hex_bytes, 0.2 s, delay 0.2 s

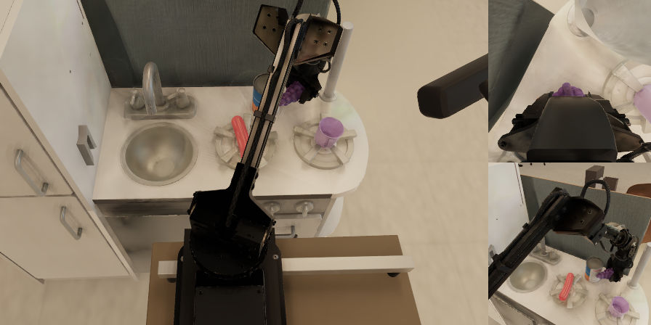R 137 661 609, -11 99 -2, 58 5 -81, 39. Camera 718, 2 84 54, 100 -3 0

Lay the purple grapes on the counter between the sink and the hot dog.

72180F72A7FD82A7B6FFF
